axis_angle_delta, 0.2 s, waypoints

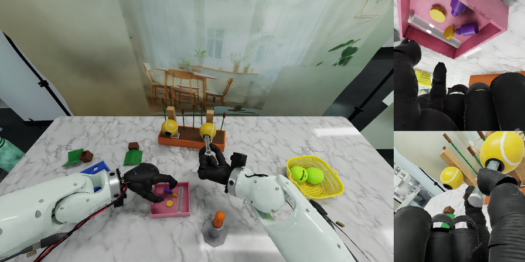R 510 -46 160, 99 1 -10, 5 -95 32, 10, tips 11 -131 195, 5 -152 185, -10 -130 105, 7 -131 92, 23 -123 99. L 382 92 76, -32 -55 -77, 87 -50 0, 33, tips -27 123 207, -33 171 192, -21 130 100, -12 126 85, 11 123 92. Camera 170 -11 611, 68 0 -74, 0 -100 0

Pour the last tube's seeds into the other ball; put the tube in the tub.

right position: 0.4 -0.2 1.0; rotation: 0.00 1.00 -0.09 5.5; gripper: 0.0; thumb: 0.0 -0.1 0.0; index: 0.0 0.0 0.0
left position: 0.0 0.0 0.0; gripper: 3.6; thumb: 0.0 0.0 0.0; index: 0.0 0.0 0.0; little: 0.0 0.0 0.0
